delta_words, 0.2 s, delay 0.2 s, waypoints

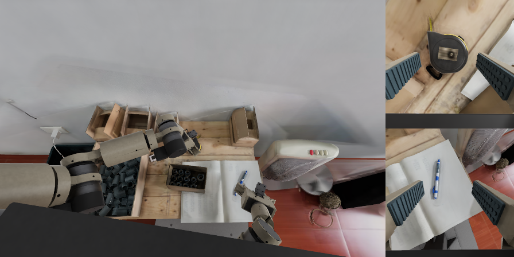R 196 704 118, 20 89 41, 89 0 -45, 66. L -28 779 331, 23 96 16, 57 0 -82, 75. Base. Head 8 62. Camera 831, -3 88 47, 100 3 0

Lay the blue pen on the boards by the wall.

R left 11 down 12 near 1 ccw 1 close 24 L left 15 up 30 near 16 tipaway 0 open 1 B500500500 E500499
